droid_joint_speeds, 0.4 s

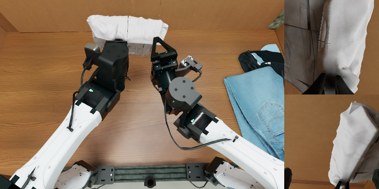R joints 45 76 55 21 31 87, 362 -18 370, 97 22 2, 3 -5 -100, 88. L joints -29 81 70 -9 -27 -96, 418 100 341, 96 -1 -30, 29 -6 95, 9. Camera 59 34 801, 35 -1 -94, -3 -100 0

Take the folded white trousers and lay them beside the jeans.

[0.00, -0.01, -0.02, 0.03, -0.01, -0.01, 0.00, -0.16, 0.10, 0.13, -0.05, -0.15, -0.05, 1.00]
